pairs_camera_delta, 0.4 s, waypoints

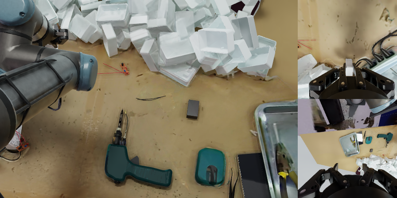R 391 59 523, 9 1 100, -98 -20 9, 88. L -278 -154 1033, -3 9 100, -100 8 -4, 28. Camera 897, 0 -45 -89

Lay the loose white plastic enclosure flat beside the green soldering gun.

L: position x=+6 y=+45 z=-29 rotation rx=-0.2 ry=+0.8 rz=+0.2 grip=-28
